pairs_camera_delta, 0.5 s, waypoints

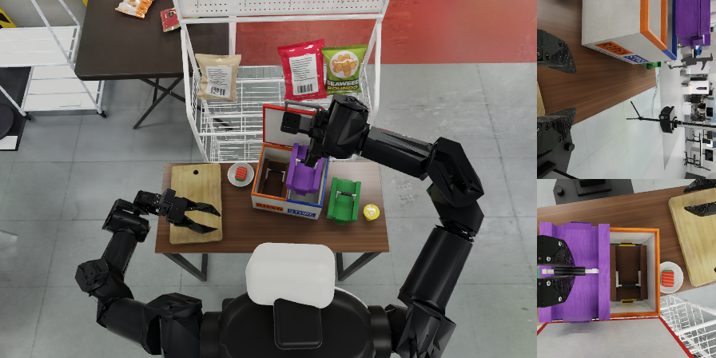R 121 -55 1159, -18 34 92, 19 -91 38, 12. L -176 147 1279, 90 31 31, -19 91 -37, 47. Camera 1347, -1 -38 -93

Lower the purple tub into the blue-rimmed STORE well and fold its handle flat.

R: position x=+13 y=+0 z=-3 rotation rx=+0.6 ry=-0.2 rz=+0.0 grip=-12 | L: position x=+0 y=+0 z=+0 rotation rx=+0.0 ry=+0.0 rz=+0.0 grip=+1
